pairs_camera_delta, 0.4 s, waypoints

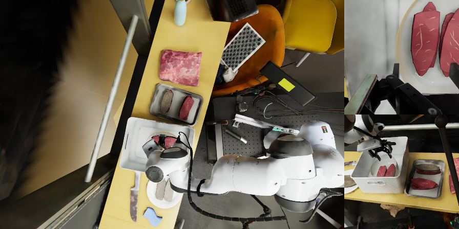R -56 162 1023, 3 -18 98, -13 98 18, 72. Camera 1175, 0 -3 -100

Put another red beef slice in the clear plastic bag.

position x=+74 y=-98 z=-73 rotation rx=-6.1 ry=+0.3 rz=-22.9 grip=+17
